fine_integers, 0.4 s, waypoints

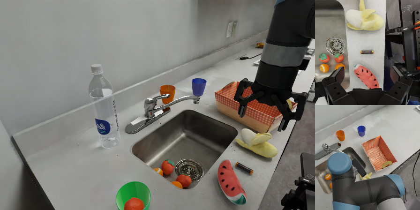R 318 -2 182, -1 0 -100, -100 0 1, 85. Camera 250 454 457, 59 -62 -51, -73 -68 -1
31801,-206,18199,22217,-22194,-121,8450

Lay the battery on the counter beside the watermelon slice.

done
